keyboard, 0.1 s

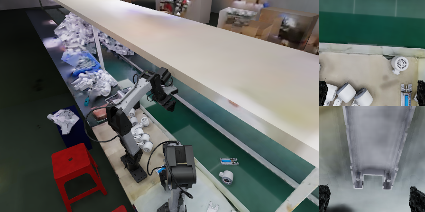R 69 903 475, 4 96 -27, 99 1 17, 82. L 42 622 799, 36 90 26, 61 -2 -79, 94. Camera 931, 0 61 79, 100 0 0

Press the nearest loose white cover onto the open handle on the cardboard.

R> f2 s1 x1
